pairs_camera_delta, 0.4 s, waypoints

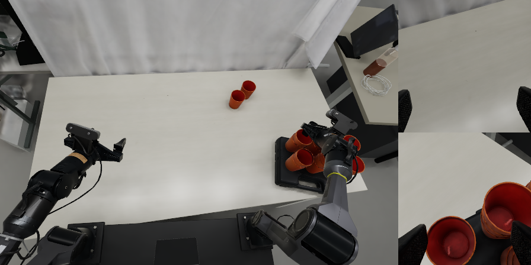R 438 7 762, 30 -17 94, 81 56 -16, 78. L -286 16 654, 15 -44 88, 96 29 -2, 98. Camera 865, 11 -43 -90

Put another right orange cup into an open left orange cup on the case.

R: position x=-118 y=-84 z=+69 rotation rx=+3.6 ry=-9.1 rz=-19.2 grip=+11 | L: position x=+0 y=+0 z=+0 rotation rx=+0.0 ry=+0.0 rz=+0.0 grip=+1
